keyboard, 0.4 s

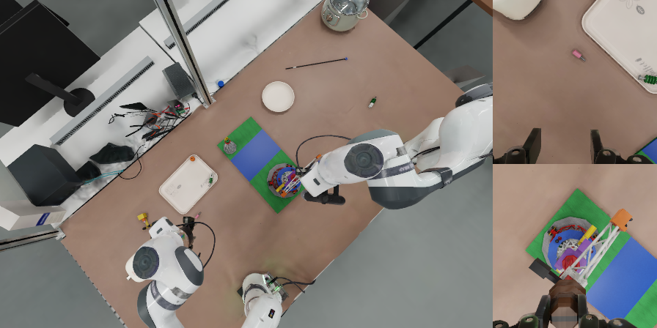R 225 740 64, -2 100 1, -99 -2 10, 26. L -218 837 -157, 4 100 1, 0 -1 100, 45. Camera 1181, 0 99 14, 100 0 0

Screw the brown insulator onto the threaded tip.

R> a1 f1 k1 e40 x26
